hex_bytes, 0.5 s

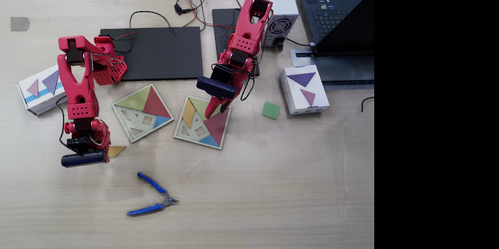R -203 601 153, -1 100 0, 0 0 100, 43. L 86 573 247, -14 92 -38, 82 32 47, 47. Camera 622, 1 94 34, 100 -1 0

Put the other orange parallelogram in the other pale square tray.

7FB7ED84D8277FB7FFA228028138057F57FE7D395C
